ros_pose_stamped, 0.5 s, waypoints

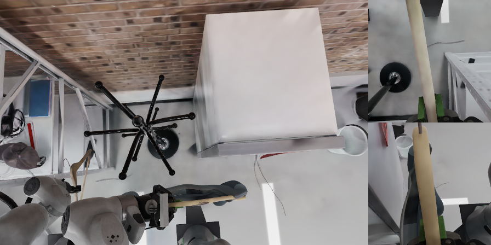R 241 -237 1577, -6 -75 -66, -99 -5 14, 13. L 268 291 1121, -17 -5 -98, -7 100 -4, 13. Camera 380 -268 2419, 15 -1 -99, -7 -100 0
right_pose: {position: {x: 0.2412, y: -0.2368, z: 1.5768}, orientation: {x: 0.678, y: -0.607, z: 0.252, w: 0.329}}
right_gripper: {position: 0.0132}
left_pose: {position: {x: 0.2682, y: 0.2910, z: 1.1215}, orientation: {x: 0.032, y: -0.996, z: 0.022, w: 0.084}}
left_gripper: {position: 0.0128}

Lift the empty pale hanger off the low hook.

right_pose: {position: {x: 0.2449, y: -0.1420, z: 1.4043}, orientation: {x: 0.645, y: -0.638, z: 0.227, w: 0.355}}
right_gripper: {position: 0.0004}
left_pose: {position: {x: 0.2683, y: 0.2912, z: 1.1215}, orientation: {x: 0.032, y: -0.996, z: 0.022, w: 0.084}}
left_gripper: {position: 0.0002}
